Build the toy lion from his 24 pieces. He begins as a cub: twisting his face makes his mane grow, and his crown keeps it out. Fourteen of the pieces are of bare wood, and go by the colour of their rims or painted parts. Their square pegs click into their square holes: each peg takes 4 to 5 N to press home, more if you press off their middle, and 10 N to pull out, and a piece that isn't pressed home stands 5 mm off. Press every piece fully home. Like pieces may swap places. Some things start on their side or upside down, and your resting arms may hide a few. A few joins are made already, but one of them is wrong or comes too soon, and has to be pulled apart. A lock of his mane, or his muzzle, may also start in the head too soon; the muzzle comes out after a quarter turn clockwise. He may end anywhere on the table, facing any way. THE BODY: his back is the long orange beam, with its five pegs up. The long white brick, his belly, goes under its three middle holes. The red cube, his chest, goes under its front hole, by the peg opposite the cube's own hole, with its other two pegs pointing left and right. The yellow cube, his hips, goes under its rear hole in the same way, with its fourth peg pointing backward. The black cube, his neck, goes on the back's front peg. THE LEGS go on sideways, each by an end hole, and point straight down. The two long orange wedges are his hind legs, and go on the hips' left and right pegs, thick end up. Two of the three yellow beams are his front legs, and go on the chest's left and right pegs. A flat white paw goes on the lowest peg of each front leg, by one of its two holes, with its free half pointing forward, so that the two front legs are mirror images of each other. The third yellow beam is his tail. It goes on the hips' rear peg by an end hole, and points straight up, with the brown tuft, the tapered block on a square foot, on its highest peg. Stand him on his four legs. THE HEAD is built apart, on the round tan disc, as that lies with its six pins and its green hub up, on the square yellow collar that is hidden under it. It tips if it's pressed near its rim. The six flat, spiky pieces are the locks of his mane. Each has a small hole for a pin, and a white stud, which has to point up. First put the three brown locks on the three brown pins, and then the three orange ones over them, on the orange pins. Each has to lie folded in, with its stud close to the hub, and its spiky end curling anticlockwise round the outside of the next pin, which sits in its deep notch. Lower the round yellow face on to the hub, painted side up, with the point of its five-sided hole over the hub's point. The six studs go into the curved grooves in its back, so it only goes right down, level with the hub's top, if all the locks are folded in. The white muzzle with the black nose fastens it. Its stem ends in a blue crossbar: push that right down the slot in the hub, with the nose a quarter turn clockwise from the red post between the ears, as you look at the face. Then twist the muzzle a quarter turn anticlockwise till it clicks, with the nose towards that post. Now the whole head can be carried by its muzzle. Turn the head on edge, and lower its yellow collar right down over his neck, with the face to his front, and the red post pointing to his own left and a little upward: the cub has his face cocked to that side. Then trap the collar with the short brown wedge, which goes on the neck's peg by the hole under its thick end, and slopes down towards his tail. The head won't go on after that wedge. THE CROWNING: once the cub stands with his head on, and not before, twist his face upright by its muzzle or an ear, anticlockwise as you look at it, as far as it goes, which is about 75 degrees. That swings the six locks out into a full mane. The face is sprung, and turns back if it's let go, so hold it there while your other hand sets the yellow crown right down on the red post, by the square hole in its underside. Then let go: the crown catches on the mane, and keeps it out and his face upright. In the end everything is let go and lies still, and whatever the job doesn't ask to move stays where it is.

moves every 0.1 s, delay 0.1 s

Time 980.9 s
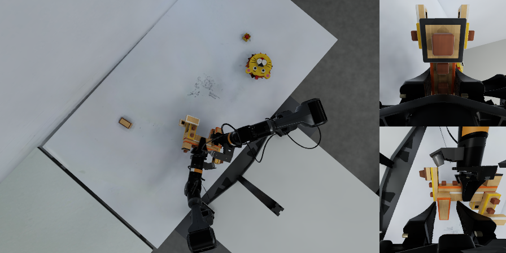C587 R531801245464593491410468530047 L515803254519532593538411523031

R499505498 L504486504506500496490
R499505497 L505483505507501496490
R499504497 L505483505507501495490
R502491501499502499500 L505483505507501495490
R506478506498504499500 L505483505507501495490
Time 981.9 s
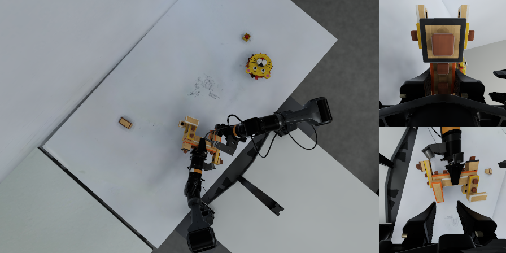C587 R533789255462592494416468543047 L514804254519533592538411524031

R502504535492521499500 L502490503504500497490
R504507534492521499500 L502490503504500497490
R505508533492521500500 L502490503504500498490
R506509533492522500500 L494488509501496494490
R506508532492522501500 L487487515498491490490
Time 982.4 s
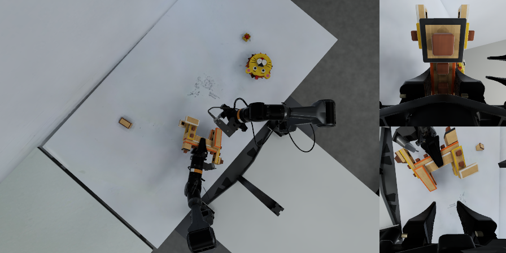C587 R535788271461592499433472569047 L515803254519532593537410523031

R507508531492522502500 L480486518496487486490
R508508531492522502500 L477486518495485484490
R510507530493522503500 L477485516495484483490
R511507530493522503500 L478484514495484482490
R512507529493522503500 L480483512495483482490
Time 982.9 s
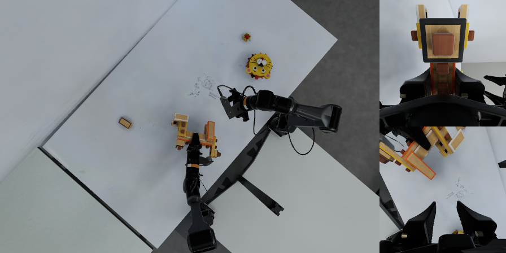C587 R540788286459591506462477589047 L504802260507540591514409539031

R512508528493521504500 L482482511496483481490
R513508527493521504500 L483482510497483481490
R514509526493522504500 L484482508498484481490
R515509525493522505500 L486480507498484481490
R515510525494522505500 L488479506499484481490
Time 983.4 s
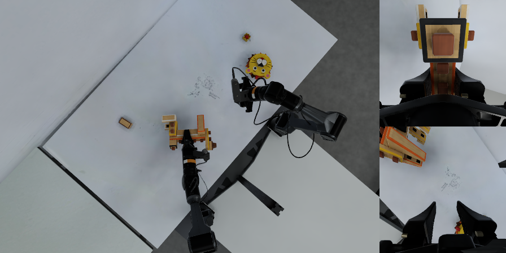C587 R547789298458590512488481598047 L495800263497548588486413547031

R516510524494522505500 L489479505499484481490
R517511524494522506500 L491479504500484481490
R518510522495522506500 L492479502500484480490
R519510521495522506500 L494478501500484480490
R519510521496522506500 L496477500500484480490
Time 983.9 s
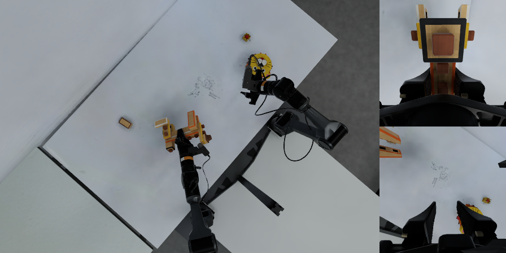C587 R555791308458588521520486597047 L488797264488555583456423545031

R520510521496523507500 L497477500501485480490
R520510519496523507500 L499477499501485480490
R521510518496522507500 L500477498501485480490
R522510517496522507500 L502477496501484480490
R522510517497522507500 L503477496501484480490
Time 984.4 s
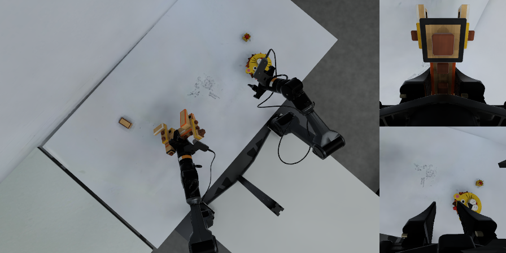C587 R565793316460586531549492587047 L484793262485562577429439535031

R522510515498522507500 L505477495501485480490
R522510514498522507500 L505476494501486481490
R520510513498520507500 L508476492501486481490
R519509512498519507500 L510476492500485480490
R511507508499512506500 L511476491500485480490
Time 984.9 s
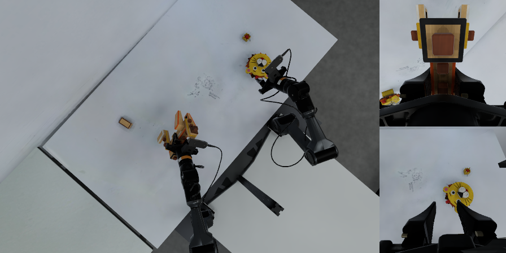C587 R575795321465584540572497569047 L483789258484569571410460519031

R504506505499507504500 L512476490500485480490
R499505504499503503500 L513478489500486480490
R498505504499502502500 L514480488500486480490
R498505504 L514488489499485480490
R498505504 L513494491499484481490
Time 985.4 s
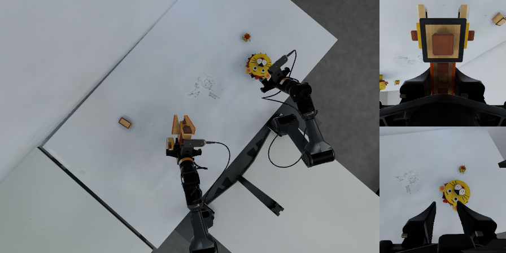C587 R578795322466584543577499564047 L485785252487575564401484499031

R498505504 L512502492498484482490
R498505504 L511507493497484482490
R498505504 L511509494497483483490
R498505503 L511511494497482483490
R498505503 L510512494496482483490
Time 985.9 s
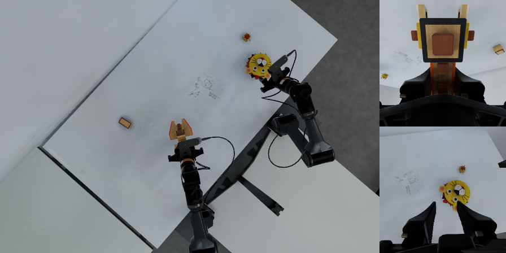C587 R578795323466583543577499563047 L488789247490581558403506475031

R498504502 L510513493495482484490
R499503501 L510514491495482484490
R499503501 L510514491495481485490
R499503501 L511513491495481485490
R499503501 L511513491494481486490
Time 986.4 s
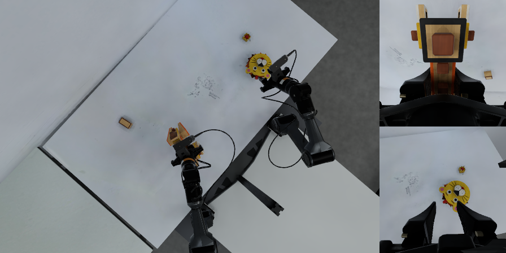C587 R577795323465583544578500563047 L490796243491586550417521449031

R499503501 L511513490493481486490
R499503500 L511514489493481487490
R499503500 L511514489493481487490
R499503501 L511513488493480487490
R499504501 L511513488493480488490
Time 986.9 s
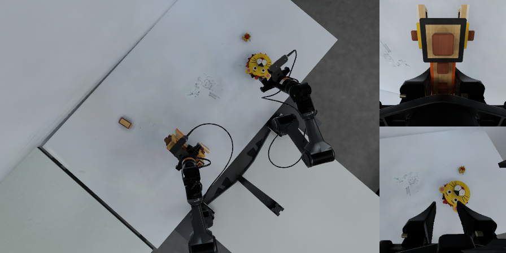C587 R577795323465583544578500563047 L493801238492591541438528427031

R499503501 L511513487492480488490
R499503500 L511513487492480489490
R499503500 L512512486491480489490
R499503501 L512512486491479490490
R499503501 L512512485491479490490
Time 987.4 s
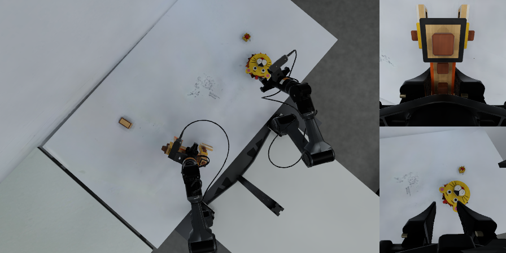C587 R577795323465583544578500563047 L496806233494595531467528410031

R499503501 L511512485491479491490
R499503500 L511512484490479491490
R499503500 L510508488492486493490
R499503500 L510507488493487494490
R499502501 L509507488493488495490
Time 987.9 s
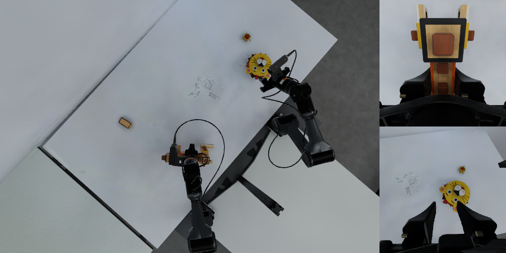C587 R577795323465583544578500563047 L499810229496597522495522403031

R499502501 L509507487492487495490
R499502501 L510507487492487495490
L510507487492488495490
L510507486492488495490
L509506488493491496490
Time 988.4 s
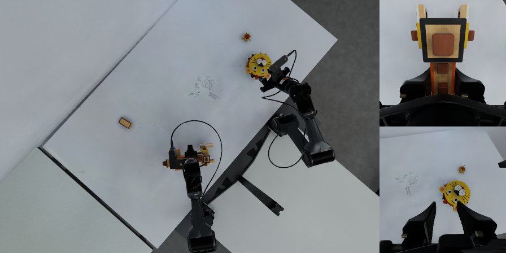C587 R577795323465583544578500563047 L501812226496599516514516402031

L508504490494494497490
L507503492495498497490
L507502493496500498490
L507502493496500498490
L506501493496500498490
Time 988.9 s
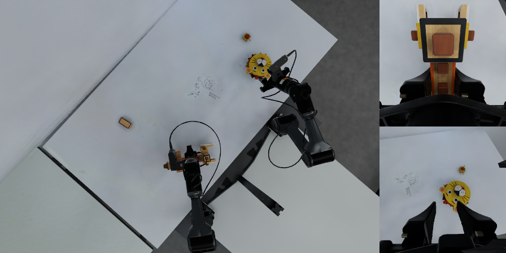C587 R577795323465583544578500562047 L501812225497599514521514403031

L506501493496501498490
L506501493496501498490
L506501494496501498490
L506501494497501498490
L506501494497501498490
L506501494497500498490
L506501494497500498490
L506501494497501499490
L506501494497501499490
L506501493496501498490
L505501493496501498490
L505501493496501499490
L505501494497500499490
L505500494497500499490
L505500494497501499490
L505501494497501499490
L505501494497501499490
L505501494497501499490
L505501493497501499490
L505501493496501498490
L504500495497501499490
L504500495
L505503493496494498490
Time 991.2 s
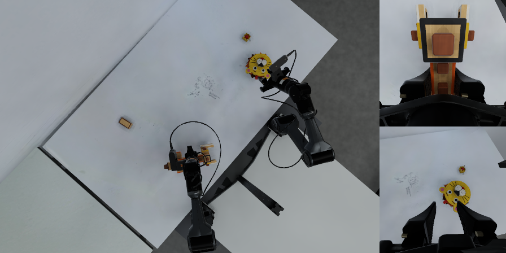C587 R577795323465583544578500562047 L502813224498599512521512403031

L507506489493488497490
L507511489493488497490
L507513490494491497490
L506513492495494497490
L505509495496496498490
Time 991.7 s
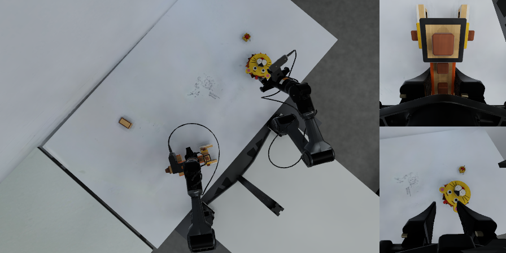C587 R577795323465583544578500562047 L503815221498600506533507406031

L504507497498498498490
L503508498
L503510498
L502510498498499499490
L502507497
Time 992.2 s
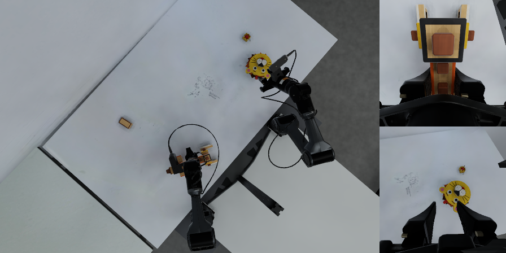C587 R577795323465583544578500562047 L504818221499600505535505406031

L502504497
L502502497
L502502497
L502502497
L502502498
L502501498
L502501498
L502501498
L501501498
L502501498
L502501498
L501501498
L501501498
L502501498
L502501498
L502501498
L502501498
L501501498
L501500498
L501500498
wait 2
R498485500500499500500 L501500499500499499514
R495471500500498500500 L501500499500499499508
R484464500498493499500 L502484500502500500505
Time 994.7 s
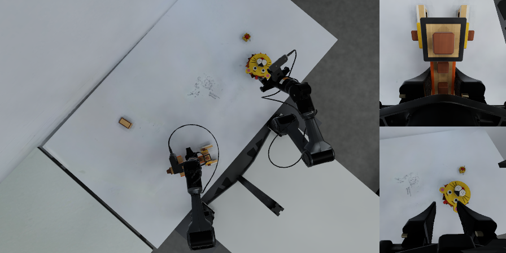C587 R577794323464583544578501562047 L504820221499600504536504407036

R475466499497489498500 L502468499503500500500
R467478497496486497500 L504459498507499500500
R462487495496485497500 L507459495509499500500
R463492495497486497500 L508465494509499500500
R462494493498486497500 L509468493511499500500
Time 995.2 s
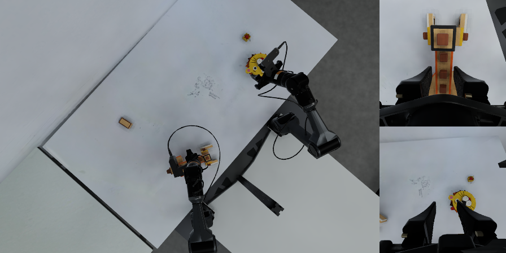C587 R564784323459585533567504574047 L505808221499599514537513408039

R461496491498486497500 L510469491512499500500
R459495489499486498500 L510469490514499499500
R473496492499491498500 L508480492509500499500
R474496490500491498500 L508482490508500499500
R470496487500490498500 L509480488509500499500
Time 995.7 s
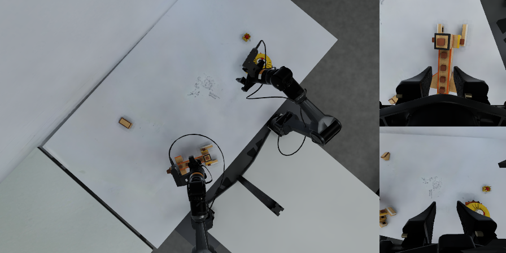C587 R549784319456587522553506584047 L509796220499595532539529413039

R463497483500487498500 L510475486512499498500
R474497487500491498500 L507482489508500498500
R475497485500491498500 L507483488508500498500
R472497481501490498500 L507481486510500498500
R467498477501489498500 L508477483512500498500
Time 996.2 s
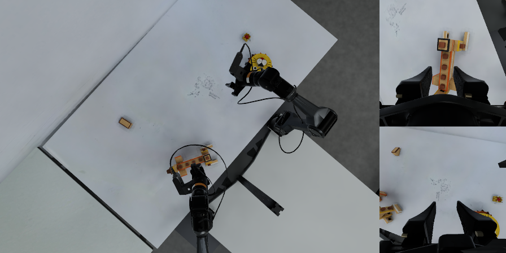C587 R535784311456589513540506592047 L512786216500588548541543420039

R477498484501492498500 L506484487509500499500
R477497483501492499500 L501487488508500500500
R475497478501491499500 L497487488508500502500
R470498472501489498500 L494484487510500503500
R479498480501492499500 L494489491507500502500
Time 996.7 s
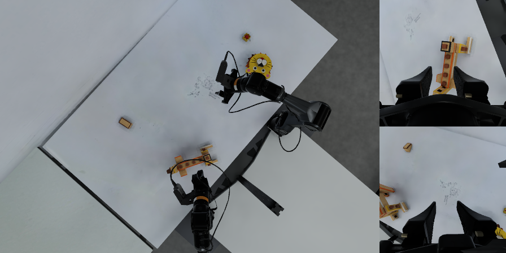C587 R525785303456590507529507595047 L513779212501581559543553427039

R480498479501493499500 L485492494505499506500
R479499475501492499500 L478493495504499510500
R474499469502490499500 L471492495504498513500
R482498478502493499500 L479493497503499510500
R483498476502493499500 L477493496503499511500
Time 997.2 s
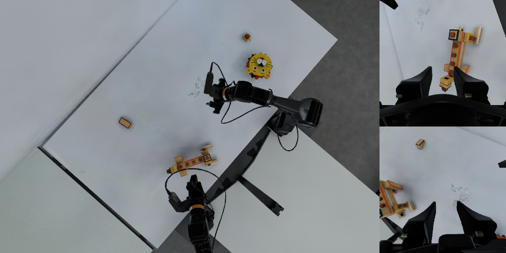C587 R516787292458591501518507598047 L505775209491576565540562433039

R482498472502492500500 L473492494502499513500
R479499466502491499500 L467491493502498516500
R485498475501493500500 L477493495502500512500
R486498474502493500500 L478492494501499513500
R486499470502492500500 L476492491500499514500
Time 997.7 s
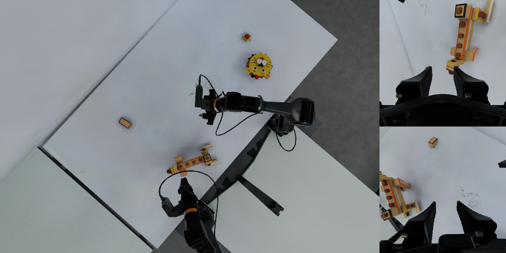C587 R508788280459591497507506600047 L494774206478573565532568435039

R483499463502491500500 L471491488499497516500
R488498474502494500500 L477492491499498513500
R489498473502494500500 L480492491498499513500
R489498469502493500500 L478491488497498514500
R488500461502491500500 L473490484497497516500
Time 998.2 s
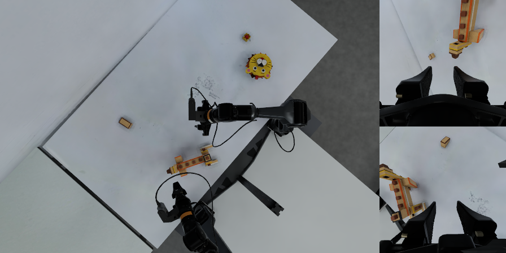C587 R503790267460592494498506600047 L485772202464570562524571434039

R492499472502494500500 L480491488498498512500
R494499472502494500500 L482491488497499512500
R493499468502493501500 L482491487495499513500
R493499461502492501500 L479490482493498515500
R495498471502494501500 L485492487495498512500
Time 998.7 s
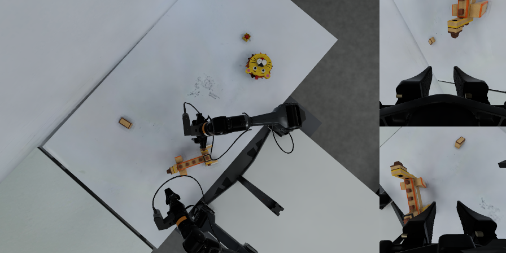C587 R500792253462592490488505599047 L476770195451567556517570431039

R496498471502494501500 L485494486494499511500
R496498467502493501500 L484495485493499511500
R496500460502492501500 L482496481490499513500
R498499471502494501500 L488497488493500509500
R500500472502494500500 L490502492492502507500
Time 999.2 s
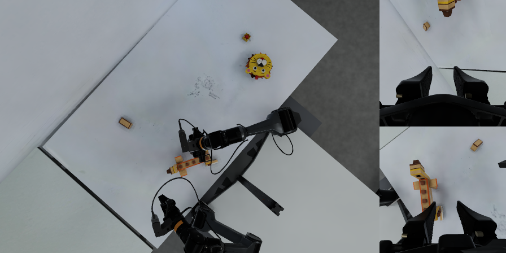C587 R498794238463592487478505598047 L469768188440564548510565425039

R501500468502494500500 L488508493491504507500
R501502462503493500500 L486512492489506507500
R502512464504493497500 L485519491485509507500
R503521469505494494500 L485523493483512506500
R502517482505496495500 L488519496487510504500
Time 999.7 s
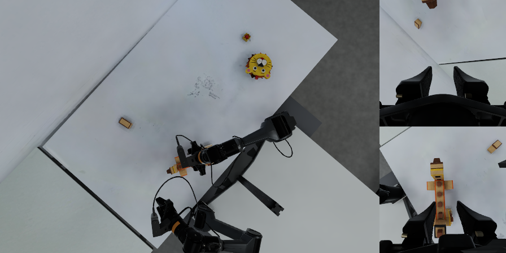C587 R499799224467594486470504595047 L465771185438565544499555416039

R502522491505498494500 L488520496487510504500
R500527497506499493500 L488523495486511504500
R500522499505500494500 L489520495488509504500
R500511500504500497500 L489523494486511504500
L489526493484513504500
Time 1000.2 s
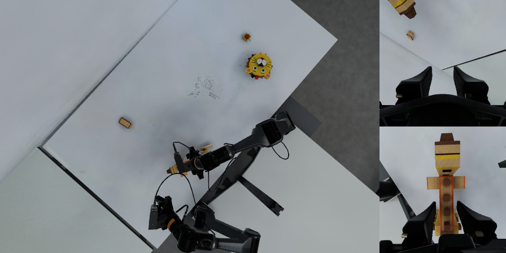C587 R500811220478597491469502595047 L462778185442569542483540410039

R500493500 L489531492482516504500
R500492500 L490531491482516504500
R500492500 L492522493487511503500
R500492500 L493519494489510503500
R500492501 L494518494490509503500
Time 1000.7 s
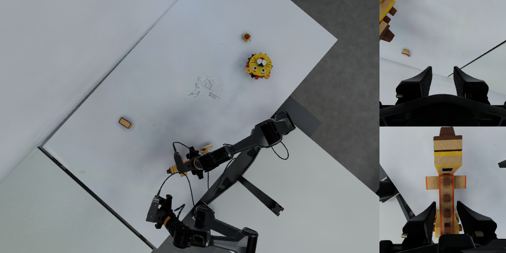C587 R500812220479597492469501595047 L458788183446575539463521409039

R500493501 L495518494490509502500
R500493500 L495515495491507502500
R500493501 L496513495493506501500
R500493501 L496512495493505501500
R500493501 L497512496493506501500
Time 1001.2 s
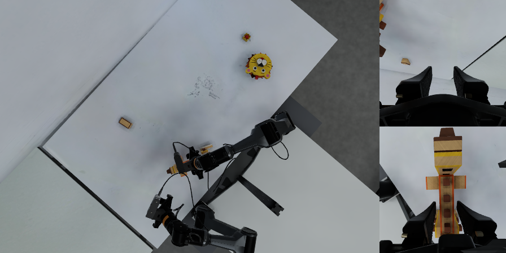C587 R500812220479597492469501595047 L457792182448577537455512412039

R500493501 L497512496494506501500
R500493501 L497513496493506501500
R501493500 L497510497495505501500
R501494500 L497506497497502500500
R500495500 L498504497
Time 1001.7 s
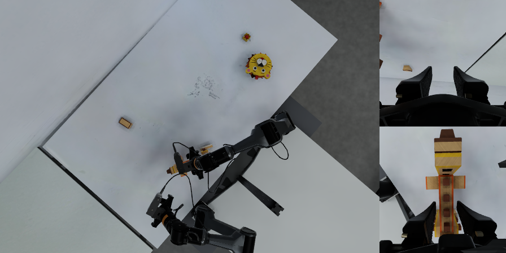C587 R500812220478597493468500595047 L457795181450579536448506415039

R500496500 L498504498
R500496500 L498504498
R500496500 L498503498
R500496500 L498503498
R500496500 L498503499
R500496500 L498503499
R500496500 L498503498
R500496500 L498503498
R500497500 L498503498
L498503499
L498503499
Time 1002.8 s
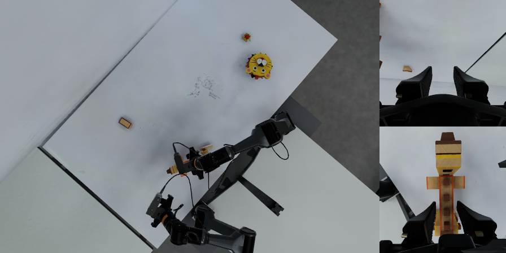C587 R500811220478597493468500595047 L457795181450579536448506415039

L498503498
L498503498
L498503498
L498503499
L498503498
L498503498
L498503498
L499503499
L499503499
L498503498
L498503498
R499509500 L498503498
R498516499499500499500 L498503499
R497520499 L499503499
R496520499499501499500 L498503499
R497521499 L498503498
R498520500 L498503498
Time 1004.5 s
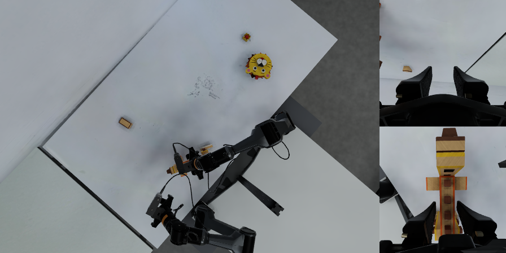C587 R499813220477597492468500595047 L457795181450579536448506415039

R498517500 L498503498
R498516500 L498503499
R498517500 L498503499
R499516501 L499503499
R498516501 L499502498
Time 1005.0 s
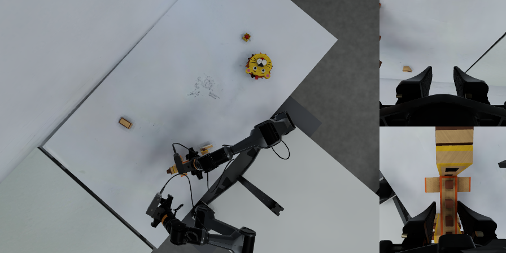C587 R499817219477597492468500595047 L456796181450579536448506415039

R498516502 L499502498
R498514502 L499502498
R499512502 L499502499
R500511501 L499502499
R500510501 L499502498
